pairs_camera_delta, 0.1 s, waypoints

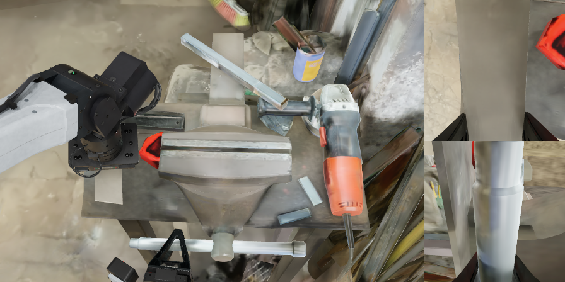R -58 168 691, 11 -80 59, -3 -60 -80, 21. L -179 30 701, -17 29 94, 98 -5 19, 44. Camera 716, 0 -54 -84

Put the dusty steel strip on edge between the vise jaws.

R: position x=-6 y=+6 z=+1 rotation rx=-2.0 ry=-3.5 rz=-0.9 grip=+39 | L: position x=-1 y=-31 z=-45 rotation rx=+9.0 ry=-2.7 rz=+12.8 grip=-4
